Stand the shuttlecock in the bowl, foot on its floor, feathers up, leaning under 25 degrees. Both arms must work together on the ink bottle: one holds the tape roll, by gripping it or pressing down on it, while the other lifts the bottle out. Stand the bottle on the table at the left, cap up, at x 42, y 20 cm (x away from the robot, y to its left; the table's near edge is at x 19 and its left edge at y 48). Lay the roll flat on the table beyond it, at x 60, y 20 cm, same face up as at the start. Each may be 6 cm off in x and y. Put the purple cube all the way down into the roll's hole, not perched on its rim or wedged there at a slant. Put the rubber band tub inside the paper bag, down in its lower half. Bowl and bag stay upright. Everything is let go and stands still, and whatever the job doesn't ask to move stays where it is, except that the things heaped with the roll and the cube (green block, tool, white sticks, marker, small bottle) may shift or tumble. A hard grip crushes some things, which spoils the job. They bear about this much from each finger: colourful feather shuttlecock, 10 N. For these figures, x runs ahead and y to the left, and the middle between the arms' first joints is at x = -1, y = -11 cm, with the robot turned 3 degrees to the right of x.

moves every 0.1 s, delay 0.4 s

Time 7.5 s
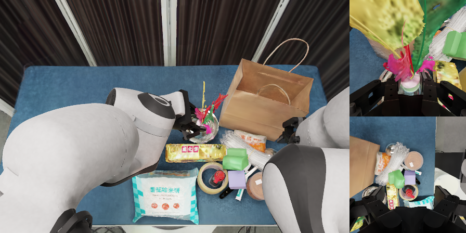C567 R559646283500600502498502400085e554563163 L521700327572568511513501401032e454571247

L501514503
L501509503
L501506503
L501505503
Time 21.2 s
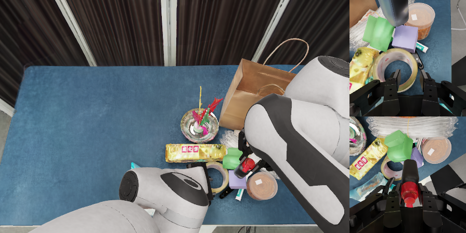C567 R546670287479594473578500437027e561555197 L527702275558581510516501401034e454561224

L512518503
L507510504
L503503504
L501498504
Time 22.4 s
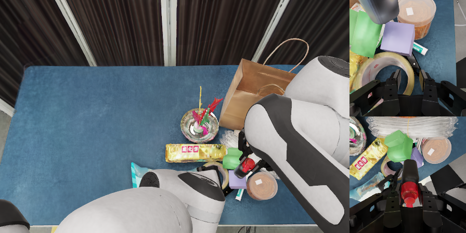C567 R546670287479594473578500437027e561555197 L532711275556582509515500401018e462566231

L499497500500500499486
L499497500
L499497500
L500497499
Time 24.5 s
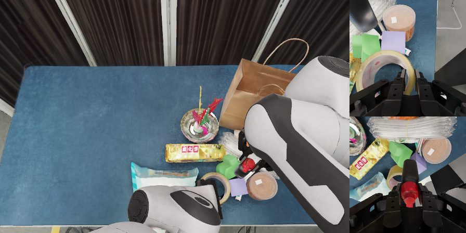C567 R546670287479594474578500437027e561555197 L530699265558581508515499401014e451559217

R485500501500503500490 L431477529500496501490
R470499502500505500490 L419492538499496501490
R443499504500510500490 L415500543499496501490
R420498505500513501490 L417503546499496501490
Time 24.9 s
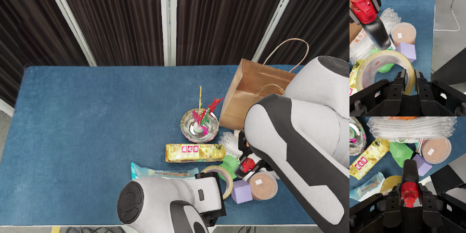C567 R546670287479594474578500437027e561555197 L525681268557581510516500401014e438555204

R404499505500515502490 L420504549500497501490
R398499505500516502490 L422505551500497501490
R398502507499517502490 L424506555500497502490
R399504509499518503490 L425508559500498502490
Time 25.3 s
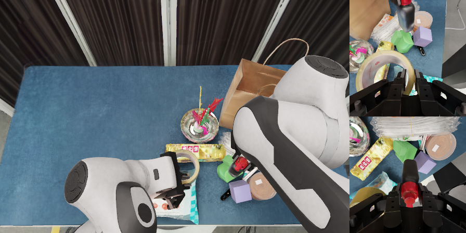C567 R536669288479595476573498432027e559555197 L499680280557581512522500402014e428555196

R400507515498518503490 L427511565500498503490
R400508519498518503490 L427516570499498503490
R399511523497518503490 L426522573498498504490
R397514525497518503490 L425525575497498505490
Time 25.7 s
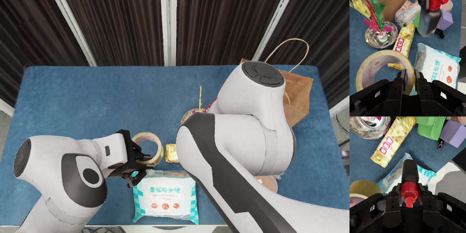C567 R507669288477596482561500421027e555555199 L475680293558580516527500404014e425555199

R397517527497518503490 L423528575496499505490
R396519528497518503490 L423528575496499505490
R396520528497518503490 L426528571496499505490
R397520529497517502490 L429528567496500505490
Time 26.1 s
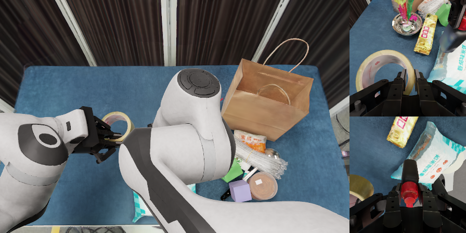C567 R480671292474596488546501411027e548556208 L453681310558579521532502405014e426555210

R403520528498516501490 L440531557496501505490
R408519528498515500490 L449533548496501505490
R421521525499514500490 L464540536496502505490
R432522523499513500490 L475546526496502504490
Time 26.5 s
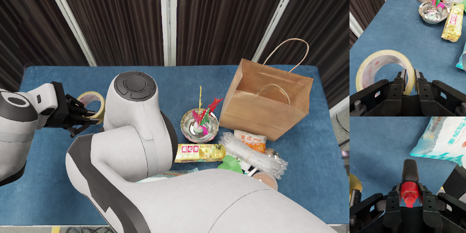C567 R451675297470595492529501404027e537560222 L432684329557579524536502407014e427559229

R451529520499509500490 L486548518497502503490
R466535517500505499490 L493548513498502502490
R480537514 L497540511
R488537512 L498533511
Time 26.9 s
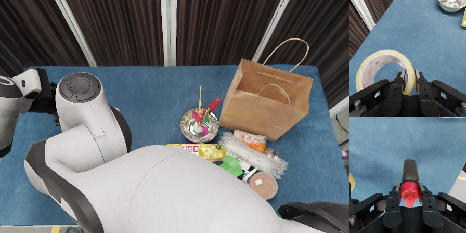C567 R428680301469595496514500401027e525568233 L419692339555581523537501407014e426565243

R491529509 L498527511
R493522508 L498524512
R493516507 L497523511
R493514506 L497525511
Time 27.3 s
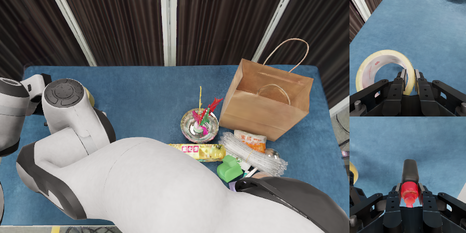C567 R421690304469595496511499401027e519575239 L418702339555581521535500406014e426569251

R493514506 L497522510
R493516506 L497519510
R493513506 L497516510
R493510506 L496514510
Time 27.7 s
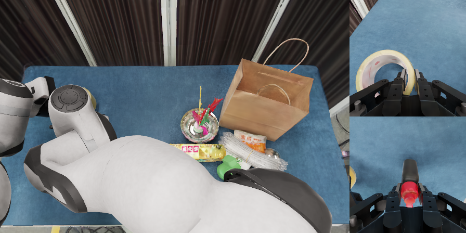C567 R421696304469595496510499400027e517578241 L418705340555581521535500406014e426571253

R493507506 L496513510
R494504506 L497513509
R494504505 L498510506
R496503504 L499506504
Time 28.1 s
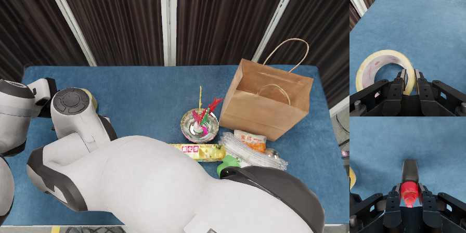C567 R421698304469595496509499400027e516579242 L418706340555581521535500406014e426573255

R499502502 L499502501
L499498500
R502501500 L500496499
R502501499 L500496498
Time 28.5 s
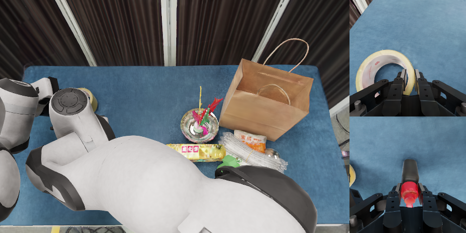C567 R419699305470595497510500401027e514580242 L418710342554582520535500406014e426575257

R502501499 L501496498
R502501499 L501496498
R502501499 L501496498
R502501499 L501496498
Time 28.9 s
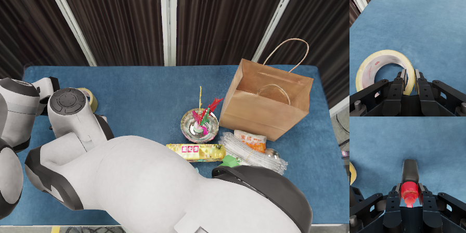C567 R418699306470595497510500401027e514581242 L417710343554582520535500406014e426575258

R502501499 L501497498
R502501499 L501498497
R502501499 L501499497
R502501499 L501500496
R502501499 L501500497
R502500499 L501500498
R502500499
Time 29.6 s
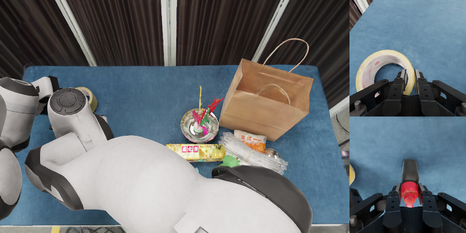C567 R418699306470595497510500401027e514581242 L417709343554582521535501406014e426575257

R502500499
R502500499
R502500499
R502500499
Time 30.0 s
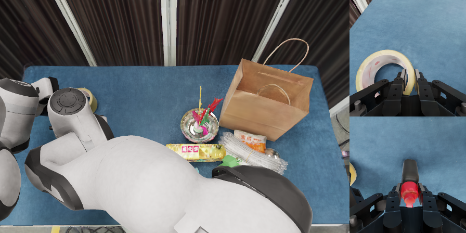C567 R418699306470595497510500401027e514581242 L417709342554582520535500406014e426575257

R502500499499500500528 L500503500
R501500499499500500528 L500505500
R501500499499500500528 L500505500
R500499500500500501521 L500505501
R502484501501500501509 L500505501
R506469501 L500504502
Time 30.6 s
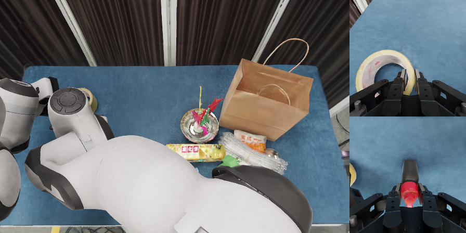C567 R419700306470595497510500401034e514581242 L417709342554582520535500406014e426575257

R519455498501499501500 L500504502500500500524
R531445495501497500500 L499504502500500500524
R558450486502492499500 L499504502500500500524
R579460478503487498500 L499504502500500500515
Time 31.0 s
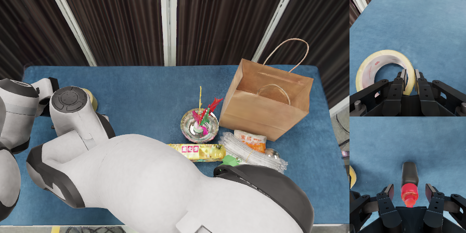C567 R420699306470595496510499401055e515579242 L418710342554582520535500406014e426575257

R596471470503484498500 L491492499
R603477464503483498500 L483480495
R605479462502483498500 L485462490500500502500
R603479462503483498500 L489445484500501503500
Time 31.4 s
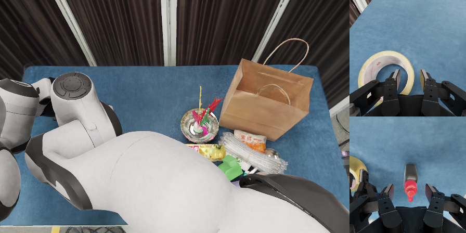C567 R432686307472596496518501402055e523571236 L418710342554582520535500406038e426574257

R602479465503483498530 L514429472499502506500
R601481468504483499530 L537419462499502508500
R601483473504483499530 L563428450500501511526
R601486477504483499517 L579440441501501512526
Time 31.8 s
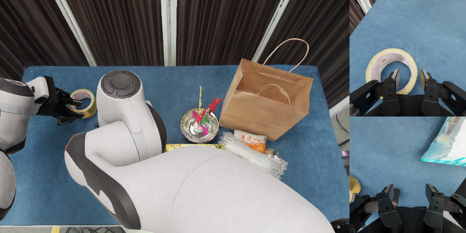C567 R463682301478597493537502407055e537561224 L414704343552582523536503407038e426571252

R601489480504482499500 L588463431501501512525
R602492484505482498500 L590481427501502512512
R601493486505482497500 L587493427501502513500
R600494487505482497500 L583499430501502513500
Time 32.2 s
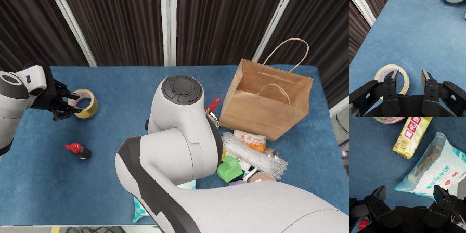C567 R494678295483598492554502416085e549556209 L427683336545586523535507407052e427561232

R598495487505481497500 L582499434502502513500
R597496488505481498500 L581498437503501513500
R597498488505481498500 L581497440503501512500
R596500488505482498500 L581497442503501512500
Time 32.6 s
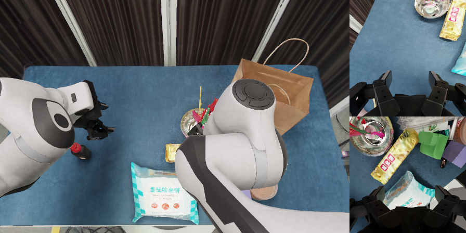C567 R527678292488599492570502429085e556555198 L456679317535591523533511406064e430555211

R596504488505482498500 L581497445503501512500
R594507489506482497500 L579498448504501513500
R588509491506482497500 L578498453504500513500
R582511493506483497500 L580498457504500513500
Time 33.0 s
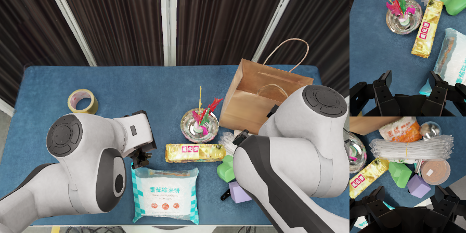C567 R559678289493600493583502444085e561555191 L484679299525594524530516406064e434555199

R570512496505486497500 L582497460503500513500
R562513499504488497500 L584498462502500513500
R549511502502490497500 L580502467501499512500
R532507506501494497500 L559502481499499508500
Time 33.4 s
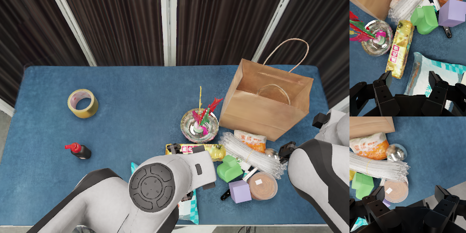C567 R588680285497600496592501461085e563556190 L511680281514595527525523406064e442556193

R527504508501495497500 L546503484495499506500
R518502510501497498500 L538501495496499503500e486506616
R513501509 L535515499496498502500e492518626
R510500508 L538529500495498501500
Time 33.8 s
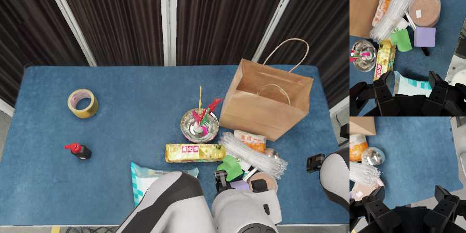C567 R603683282498600499596501471085e565556192 L535680267501594533520532408064e449557198

R507500508 L525541503494498502500
R507500508 L514546506496498503500
R507500508 L505533509498498502500
R506500507 L502517512
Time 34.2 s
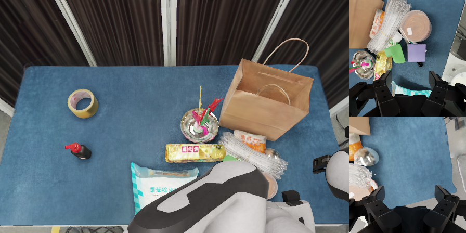C567 R606684282499600499597501474085e566555194 L546680266499594534519534408064e449559220

R503501505 L501504513504498501500
R501501503 L501498513506499501500
R498501502 L501498512506499501500
R497500502 L500499511506499502500
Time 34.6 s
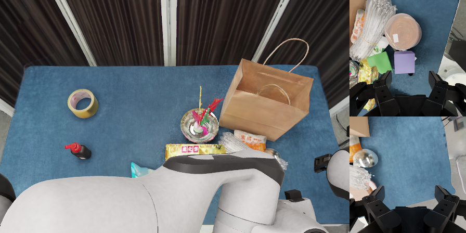C567 R608683284500600500597500474085e566555195 L549692264498597526520525405064e452565238

R497499501 L499500509505499502500
R497499501 L500500506503499501500
R498499500 L500501503
R498499500 L500501502
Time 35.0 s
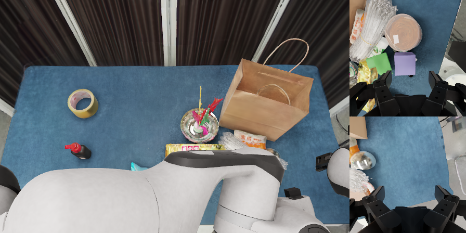C567 R608684284501600499597499474085e566555196 L549691266497596528520528406064e452566240

R498499500
R498499500
R498499500
hold
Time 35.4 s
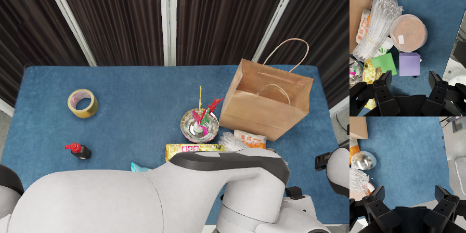C567 R608684284501600499597499474085e566555196 L549691268496595531521531407064e453566240

hold
hold
hold
hold
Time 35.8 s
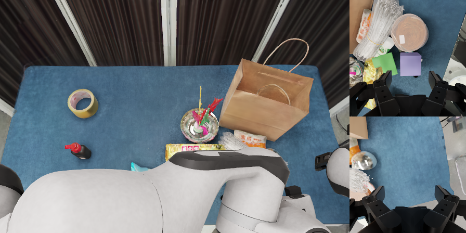C567 R608684285500600499597500474085e566555196 L549691268496595531521531407064e453567240

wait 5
L500509503
L500518507
L500526509
L501531509499499501500
L502530508
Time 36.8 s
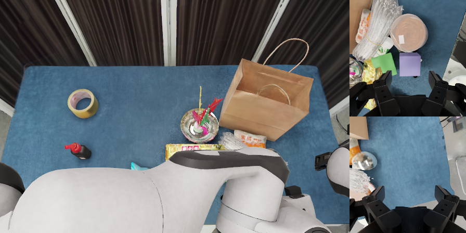C567 R608684285500600500597500474085e566555196 L549691268496595531520531407064e453567241

L503527507
L503523507
L503519507
L502512505
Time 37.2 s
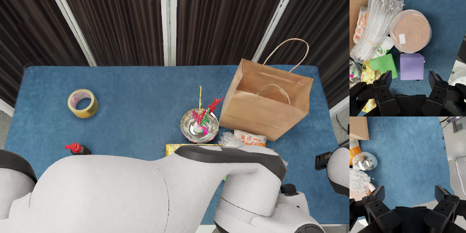C567 R608683285500600500597500474085e566555196 L548699271495595531520532407064e455571245

L503505503
L503500502
L502498502
L502498502
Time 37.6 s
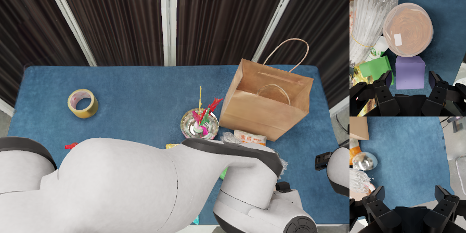C567 R608684285500600500597500474085e566555196 L548705272494595530520530407064e457575250

L501498502
L501498502501500499472
L500498502501500499472
L500498502500500499473
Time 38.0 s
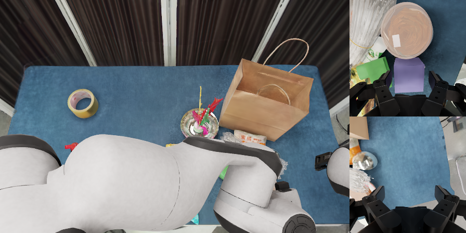C567 R608684285500600500597500474085e566555196 L549706272495595530520530407064e457576251

L499498501500500499488
L499498501
L498498501
L498498500
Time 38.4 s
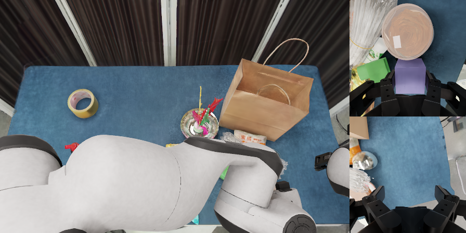C567 R608684284500600500597500474085e566555196 L549706272495595530520530407040e458576251

L498498500
L498498499
L497499499
L497500498
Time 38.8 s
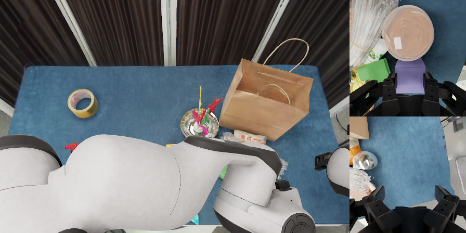C567 R608684284500600500597500474085e566555196 L549706273496595530521530407040e458576251

L498488495
L499475493
L493461494
L486450495e478466458
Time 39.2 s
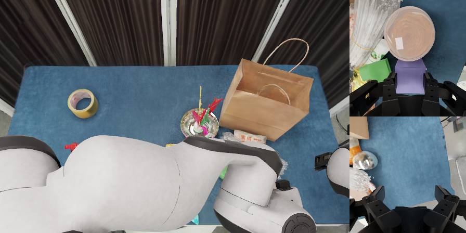C567 R608684284500600500597500474085e566555196 L549705273496595530521531407040e457575250

L466441505498502502490e468455435
L449435514499502502490
L438446520499503502490
L437464525503502503490
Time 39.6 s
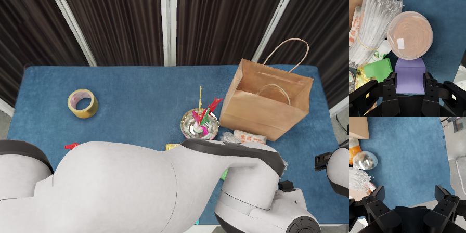C567 R608684284500600500597500474085e566555196 L550698271497595530522530407040e454570244

L424476532505502504490
L415485534504502504490
L410486537503503502490
L409489538501503501490
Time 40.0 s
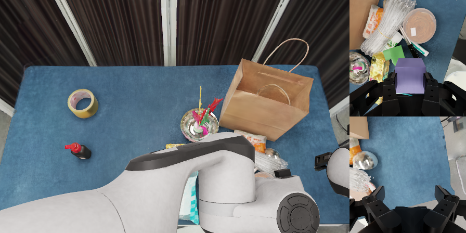C567 R608684284500600500597500474085e566555196 L538681276499597523520523405040e448560222

L411494535498503500490
L415501533496503499490
L418504533495504499490
L421506536494504498490
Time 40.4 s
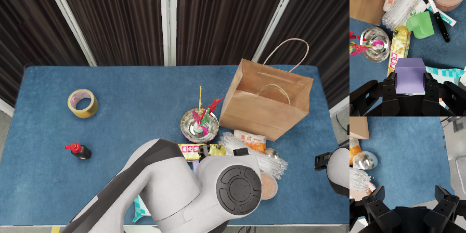C567 R608684284500600500597500474085e566555196 L510676289495596528519529406040e447557197

L423506540494504499490
L425507546494504499490
L428510551494504499490
L431515557493504498490
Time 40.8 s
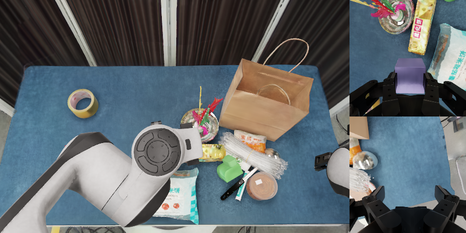C567 R608684284500600500597500474085e566555196 L482674302495596527517528405040e443556194

L433518564492505499490
R486505495 L433520569492505499490
R472510490 L433521572492505499490
R451517482 L436522570492505499490
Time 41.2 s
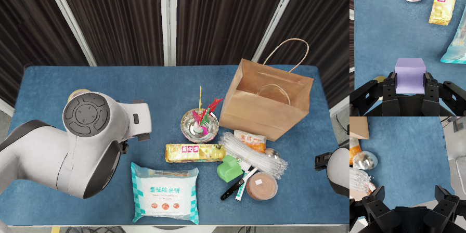C567 R608684284500600500597500474085e566555196 L456672315496596526517527405040e439555200

R437520476 L438522567492506499490
R429522472 L447523558492506499490
R427522470 L454523551492505500490
R429520471 L467529539493505500490
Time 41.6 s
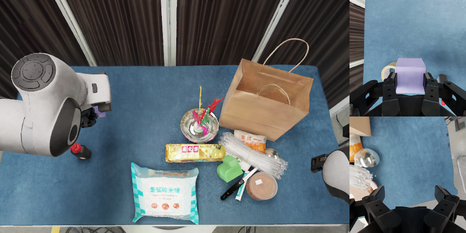C567 R602686282499600499597501474085e565555194 L433673333496597524516525404040e433556216

R432520472 L476533531493504500490
R450515481 L488541519494504499490
R464515487e563516483 L496535511494504499490
R470519488e582522493 L500539507495504499490
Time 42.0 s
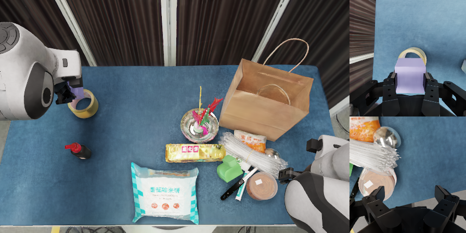C567 R580694274498600498597501474085e565556188 L416676348497597522515523404040e426560231

R477528490e562514516 L501535506496504500490
R480535489e532504541 L501534506497504500490
R486537492 L501533505497503500490
R498535495 L501532505497503500490
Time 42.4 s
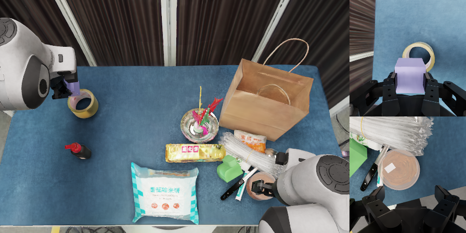C567 R568699270502600500597498475085e572558186 L413683351497598519515520403040e423563239

R509528497498501494500 L501526504497502500490
R513522495497501493500 L501521504497502500490
R513514496497501494500 L502517504
R511508499498501496500 L502515505
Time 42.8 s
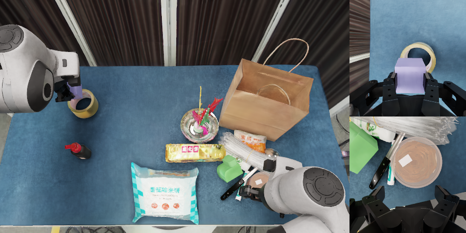C567 R559706268494600502597506475085e582560192 L413689352497598519513519403040e421565242

R509505501499502497500 L502514505
R509503502499502497500 L502514505
R508503503500501497500 L502514504
R507503503500501497500 L502511503
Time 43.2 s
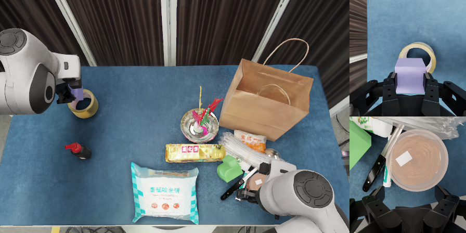C567 R560711266498600500597502475085e578558201 L412690352497598519512519403040e421566244

R506502504 L502506502
R505501503 L502501501
R504500503 L502497499
R502499502 L502495497
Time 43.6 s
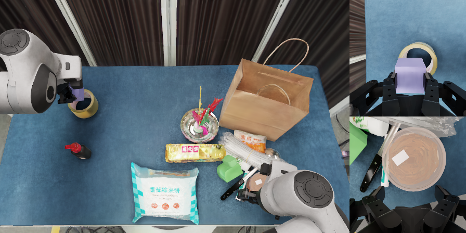C567 R561711266498600500596502473085e577557203 L412694353498598517511518402040e420567246

L502496497
L501497496
R498499499 L500497496
R498499499 L499497496
